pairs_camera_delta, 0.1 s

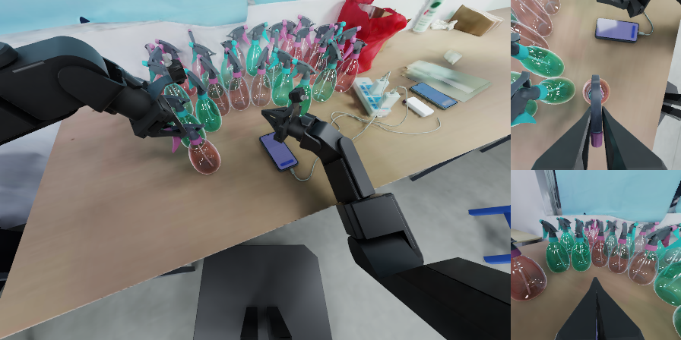R 28 -169 473, -81 -48 33, 58 -71 41, 0. L -174 -93 367, 36 24 90, 55 73 -41, 16. Base. Camera 450, 0 -50 -86

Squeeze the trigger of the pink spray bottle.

R: position x=+0 y=+0 z=+0 | L: position x=-4 y=+0 z=+3 rotation rx=-0.5 ry=-0.3 rz=-0.4 grip=-16 | base forward=+0 left=+0 turn_left=+0.0
